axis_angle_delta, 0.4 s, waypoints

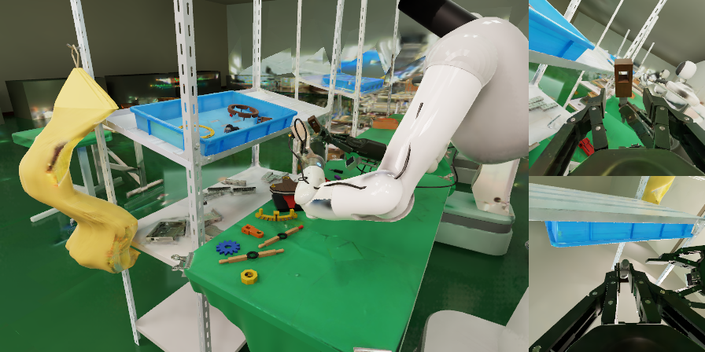R 402 -159 264, 85 46 26, -39 88 -29, 11. L 412 -80 297, 35 -91 22, -82 -19 54, 50. Camera 2 988 551, 47 -81 -35, -86 -51 0

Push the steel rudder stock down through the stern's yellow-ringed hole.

right position: 0.0 0.0 0.2; rotation: 0.66 -0.74 -0.10 0.6; gripper: 0.0
left position: 0.2 -0.8 0.2; gripper: 4.6
